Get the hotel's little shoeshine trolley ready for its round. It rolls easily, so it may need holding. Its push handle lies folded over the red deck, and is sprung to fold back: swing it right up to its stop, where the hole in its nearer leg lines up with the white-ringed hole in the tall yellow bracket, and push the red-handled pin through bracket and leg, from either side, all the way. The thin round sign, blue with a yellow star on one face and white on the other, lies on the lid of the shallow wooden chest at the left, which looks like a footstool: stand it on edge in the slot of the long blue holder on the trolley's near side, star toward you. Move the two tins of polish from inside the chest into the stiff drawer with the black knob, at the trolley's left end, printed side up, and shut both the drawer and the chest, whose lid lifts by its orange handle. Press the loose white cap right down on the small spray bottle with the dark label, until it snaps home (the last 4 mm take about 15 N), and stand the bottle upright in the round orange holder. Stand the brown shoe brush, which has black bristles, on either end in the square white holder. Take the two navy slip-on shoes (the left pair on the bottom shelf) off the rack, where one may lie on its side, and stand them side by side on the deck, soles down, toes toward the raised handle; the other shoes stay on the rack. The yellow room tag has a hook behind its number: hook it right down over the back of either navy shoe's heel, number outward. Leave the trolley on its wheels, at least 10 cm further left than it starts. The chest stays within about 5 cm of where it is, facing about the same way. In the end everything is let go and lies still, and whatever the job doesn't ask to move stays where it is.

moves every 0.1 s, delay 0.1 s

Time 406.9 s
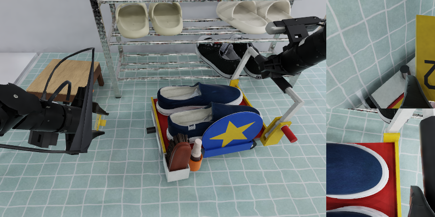C546 R569585365489582556598499520025 L463598334541576550511442580040

L538477501486497481490
L539476499485497481490
L539476497484498481490
L539475498482498482490
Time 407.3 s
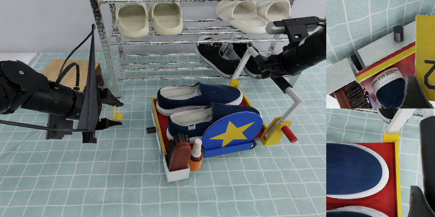C546 R569585365489582556598499520025 L474590334555573540496454589040

L540474498481498483490
L541475502480498486490
L542477505479498488490
L531485505485498493490
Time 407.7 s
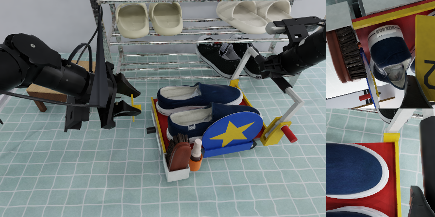C546 R569585365489582556598499520025 L487582335566570528487475596040

L528488504485498495490
L527490503485498496490
L526491503485499497490
L524495502486499498490
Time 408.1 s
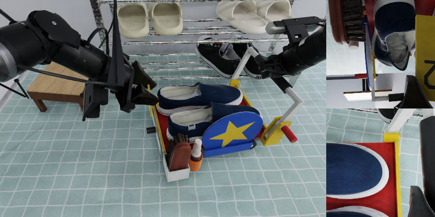C546 R569585365489582556598499520025 L495577337570569519482492598040

L521498501488499499490
L518500500490499500490
L513501500493500500490
L508504500496500500490
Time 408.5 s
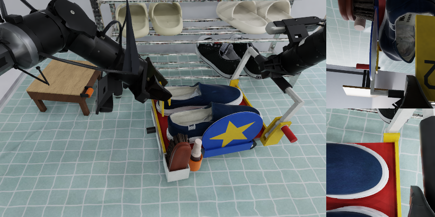C546 R569585365489582556598499520025 L501577338571570512480503598040

L505507500
L505509500
L505510500
L505511500
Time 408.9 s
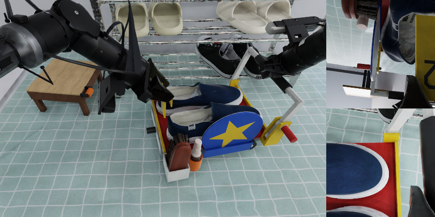C546 R569585365489582556598499520025 L501578337570570511480505598040

L506511501
L506508501
L505506501
L505504501
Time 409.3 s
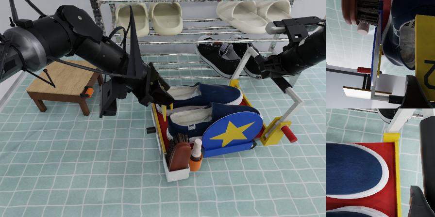C546 R569585365489582556598499520025 L501580337570571510480506598039

L504504501
L504503501
L505503501
L504503501
L504504501
L504503501
L504503501
L504503501
L504503501
L504503501
L504503501
L503502500
hold
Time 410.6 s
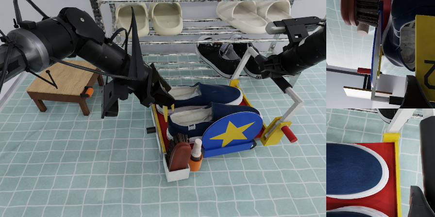C546 R569585365489582556598499520025 L502581337570570510480506598039

hold
hold
L501504500
L502508500500501501490
L502509501
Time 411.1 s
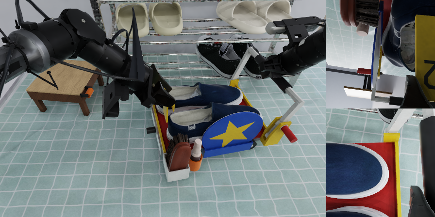C546 R569585365489582556598499520025 L502582337570570510481506598039

L502510501
L503508501
L504507501
L503506501
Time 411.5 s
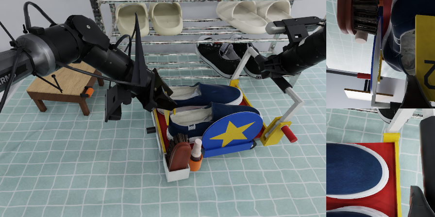C546 R569585365489582556598499520025 L503584337570571510481505598039

L502506501
L502507500
L502507500
L502507499
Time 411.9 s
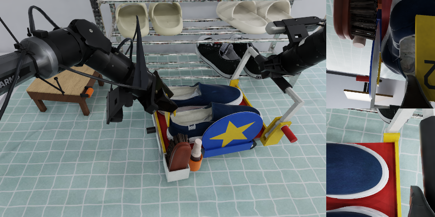C546 R569585365489582556598499520025 L503586338570571510481505598039

L502507499
L502508500
L501508500
L501509500
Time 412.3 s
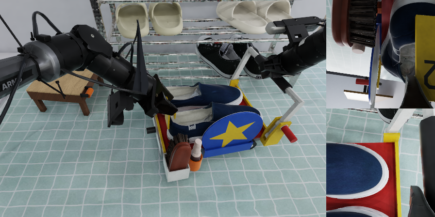C546 R569585365489582556598499520025 L503589338570571510481505598039

L500509499
L500509500
L499509500
L499507500
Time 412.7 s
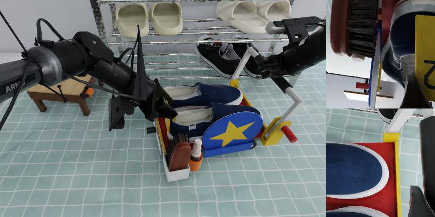C546 R569585365489582556598499520025 L503592337570571509481505598039

L499505500
L499503501
L498503501
L498503500
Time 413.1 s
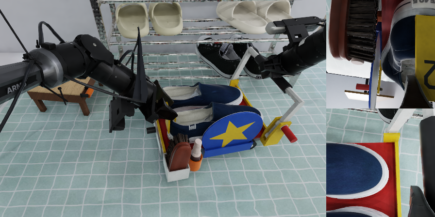C546 R569585365489582556598499520025 L504592337570570510482505598039

L498503500
L498503500
L498503500
L498503500
L498503500
L499503500
L499503500
L499502500
L499502500
L499502500
L499503500499500501518
L499502500499500501518
L499502500499500501514
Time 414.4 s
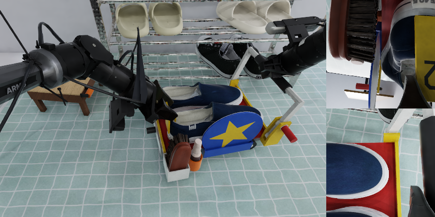C546 R569585365489582556598499520025 L503593337570571509481506598054

hold
L499498501
L499498501
L500498501
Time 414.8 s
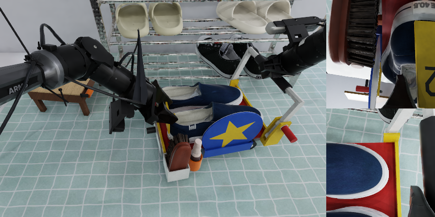C546 R569585365489582556598499520025 L503593337570571509481506598056

L493488500
L486477499
L474468498503499501500
L464461497506498503500
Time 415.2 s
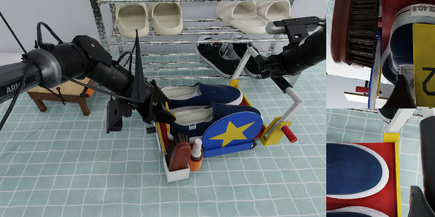C546 R569585365489582556598499520025 L500591337569572509481506598056

L458470497509496505500
L456481497510495507500
L459491497510495508500
L458496498511495509500
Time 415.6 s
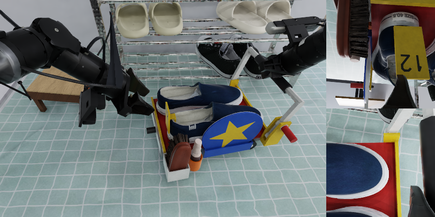C546 R569585365489582556598499520025 L486584336564575519475497597056

L456497499513495510500
L457496501513494510500
L457496501513494510500
L456496501513494510500
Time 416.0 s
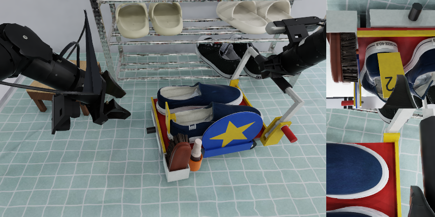C546 R569585365489582556598499520025 L473585335554578531470483594056

L457496501513494510500
L456496501514494510500
L455496501514494510500
L457496501513495510500
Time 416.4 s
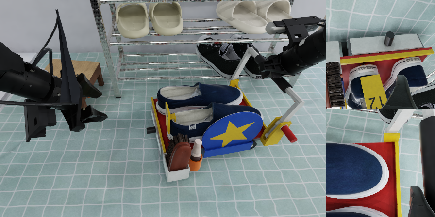C546 R569585365489582556598499520025 L458586334543578545466468588056

L461496501512495510500
L466495501511496509500
L470495501510496507500
L475494501509497506500
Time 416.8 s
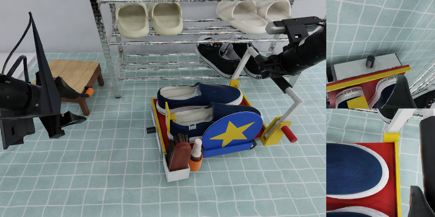C546 R569585365489582556598499520025 L447587334533577554465456583056

L480493502508498505500
L487492502506498503500
L489492502506498503500
L490493502505498502500
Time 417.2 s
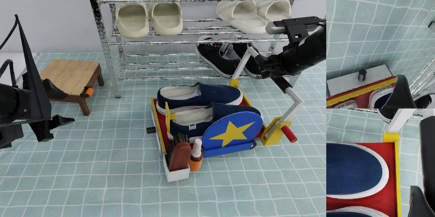C546 R569585365489582556598499520025 L442587334529576559465451580056

L490493502505499502500
L490493502505499502500
L490492501505499502500
L492492501505499502500
